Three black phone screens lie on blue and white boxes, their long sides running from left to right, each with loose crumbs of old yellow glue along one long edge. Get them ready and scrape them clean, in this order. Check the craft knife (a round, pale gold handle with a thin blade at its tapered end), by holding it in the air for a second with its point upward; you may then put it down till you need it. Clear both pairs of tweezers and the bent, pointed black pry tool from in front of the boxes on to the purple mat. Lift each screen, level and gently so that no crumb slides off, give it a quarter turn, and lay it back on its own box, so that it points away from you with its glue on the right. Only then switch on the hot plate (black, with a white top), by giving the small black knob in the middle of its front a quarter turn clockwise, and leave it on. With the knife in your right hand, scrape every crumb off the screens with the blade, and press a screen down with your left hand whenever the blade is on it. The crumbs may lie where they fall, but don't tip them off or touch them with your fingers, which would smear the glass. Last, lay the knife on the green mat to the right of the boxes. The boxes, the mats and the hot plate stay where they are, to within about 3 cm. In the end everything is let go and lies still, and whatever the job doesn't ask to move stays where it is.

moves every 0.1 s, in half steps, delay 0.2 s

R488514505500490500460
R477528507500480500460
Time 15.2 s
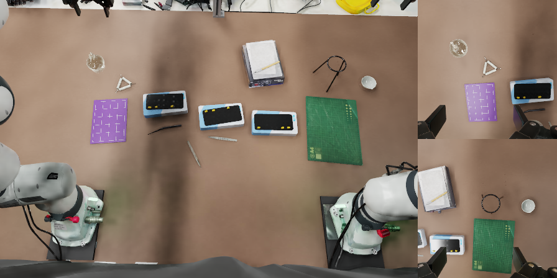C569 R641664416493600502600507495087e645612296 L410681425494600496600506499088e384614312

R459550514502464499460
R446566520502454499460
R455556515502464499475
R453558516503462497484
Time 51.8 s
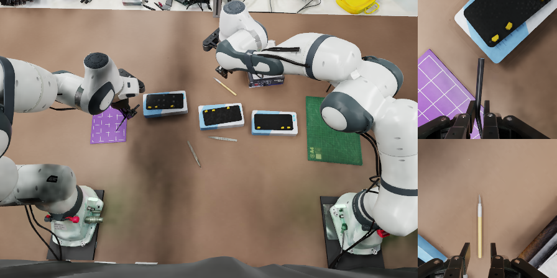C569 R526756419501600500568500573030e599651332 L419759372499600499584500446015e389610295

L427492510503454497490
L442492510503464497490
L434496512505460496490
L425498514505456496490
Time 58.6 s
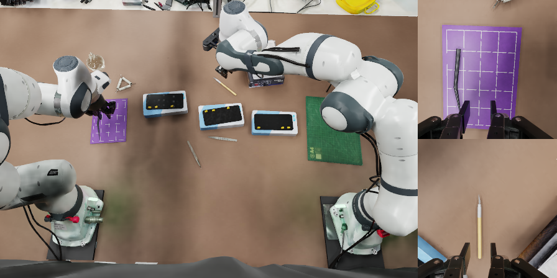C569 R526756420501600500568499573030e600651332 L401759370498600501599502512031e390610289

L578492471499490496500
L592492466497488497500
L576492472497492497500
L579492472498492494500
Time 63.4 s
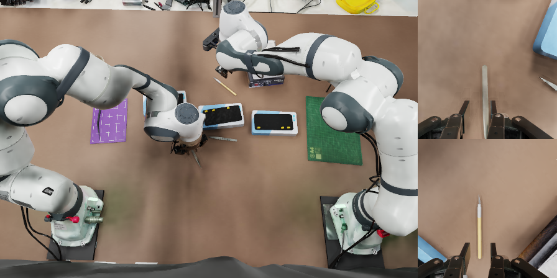C569 R526756420501600500568499573030e600651332 L488773338499600502591500542031e406625326

L502502499
hold
L495494504
L495492504
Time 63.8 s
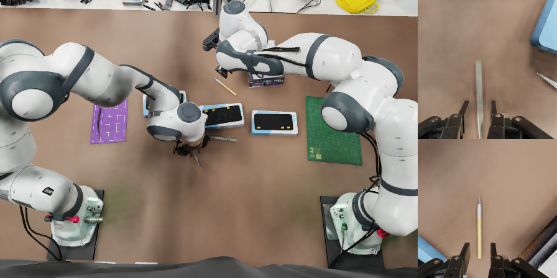C569 R526756420501600500568499573030e600651332 L490775337500600499590500543031e407627329

L495492504
L495494504
L494494502
L494494502
L494494502
L494494502
L494496500
L493498498
L493500495
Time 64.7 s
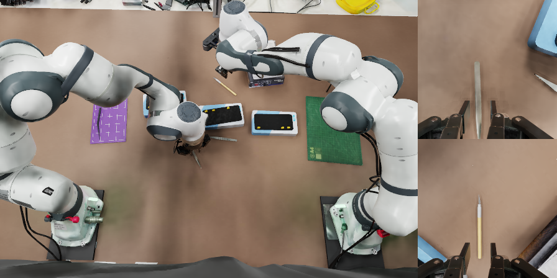C569 R526756420501600500568499573030e600651332 L491774338501600500591499542031e407627328

L495502497
L497502497
hold
hold
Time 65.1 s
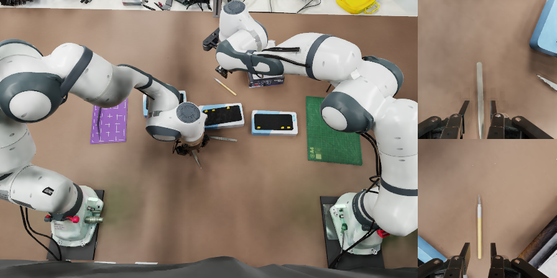C569 R526756420501600500568499573030e600651332 L490774338500600500591500542031e407626328

hold
L503506500
L503512500498498501500
L503514500
L503518500
L503522500
L504524499
L506526498
L509528495
L512528492
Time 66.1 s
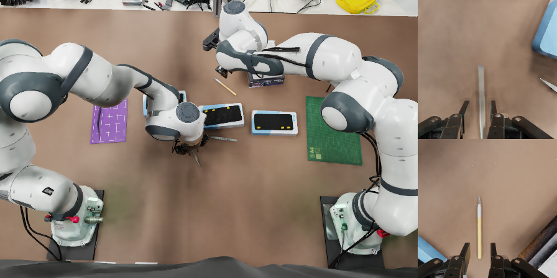C569 R526756420501600500568499573030e600651332 L489775339499600501591500542031e407627328

L513528491
L515528493
L515528493
L515528495
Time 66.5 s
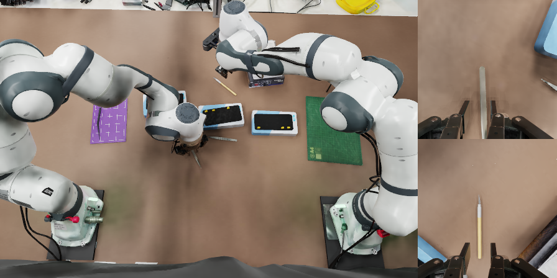C569 R526756420501600500568499573030e600651332 L488776339499600501591501542031e407627328

L515528495
L515528495
L517528496
L517528496
